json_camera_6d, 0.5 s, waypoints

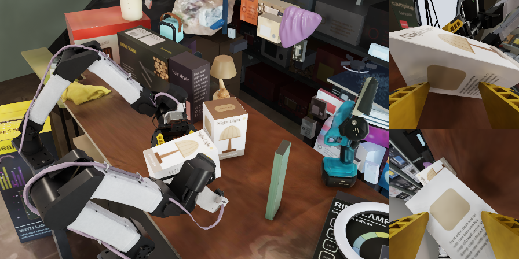R -1 126 1115, 13 -23 96, -55 79 27, 89. L -47 61 1220, 33 71 -62, -92 9 -39, 85. Camera 884, 0 -81 -59
{"right": {"position": [-0.001, 0.126, 1.115], "rotation": [0.824, 0.566, 0.022, -0.551, 0.791, 0.268], "gripper": 0.089}, "left": {"position": [-0.047, 0.061, 1.220], "rotation": [0.216, -0.702, -0.679, -0.918, 0.092, -0.387], "gripper": 0.085}}

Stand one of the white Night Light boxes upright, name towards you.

{"right": {"position": [-0.042, 0.072, 1.101], "rotation": [0.948, 0.152, 0.281, -0.263, 0.871, 0.415], "gripper": 0.089}, "left": {"position": [-0.075, 0.017, 1.169], "rotation": [-0.145, -0.577, -0.804, -0.906, 0.404, -0.126], "gripper": 0.085}}
